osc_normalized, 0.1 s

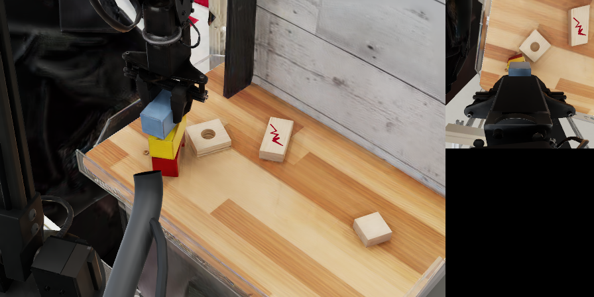R 256 112 82, -1 0 -100, 26 -97 0, 28. Camera -129 -317 598, 52 47 -72, 67 -74 0

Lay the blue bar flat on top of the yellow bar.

[0.002, 0.002, -0.005, 0.000, 0.000, 0.000, 1.00]
